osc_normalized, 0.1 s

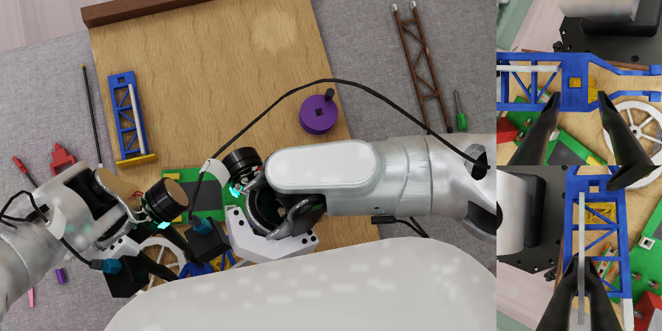R 185 1 156, -34 21 -92, 93 25 -28, 5. L 184 92 125, -58 -52 -63, -37 85 -37, 33. Camera 163 17 781, 19 -4 -98, -20 -98 0

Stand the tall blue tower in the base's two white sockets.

[-0.005, 0.005, 0.003, 0.001, 0.011, 0.013, 1.00, 0.000, 0.000, 0.000, 0.000, 0.000, 0.000, -0.78]
